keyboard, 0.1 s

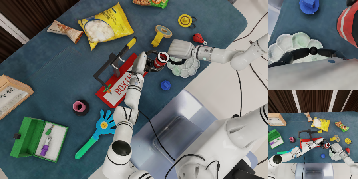R 197 1006 326, -11 95 -30, -92 2 40, 16, tips 2 102 114, -13 119 145, -18 69 92, -34 75 80, -51 77 69. L 127 933 309, 96 20 20, -22 13 97, 50, tips 0 92 125, 16 136 147, 20 69 88, 37 74 78, 53 77 69. Camera 1052, 1 98 19, 100 -1 0

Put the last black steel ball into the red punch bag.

R> r4 w2 x16 L> x50
